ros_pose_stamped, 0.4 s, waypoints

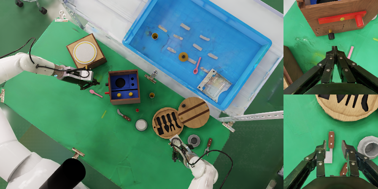R 406 -318 59, 8 22 -97, 95 -32 1, 34. L 425 230 80, 31 -50 -81, -85 -52 0, 0. Camera 329 -141 1539, 13 10 -99, 60 -80 0
right_pose: {position: {x: 0.4065, y: -0.3184, z: 0.0593}, orientation: {x: -0.807, y: -0.578, z: -0.096, w: 0.066}}
right_gripper: {position: 0.0343}
left_pose: {position: {x: 0.4248, y: 0.2301, z: 0.0797}, orientation: {x: 0.830, y: -0.464, z: 0.271, w: 0.153}}
left_gripper: {position: 0.0000}

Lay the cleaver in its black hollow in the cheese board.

right_pose: {position: {x: 0.3979, y: -0.3265, z: 0.0555}, orientation: {x: -0.809, y: -0.574, z: -0.107, w: 0.075}}
right_gripper: {position: 0.0337}
left_pose: {position: {x: 0.4248, y: 0.2301, z: 0.0797}, orientation: {x: 0.830, y: -0.463, z: 0.271, w: 0.152}}
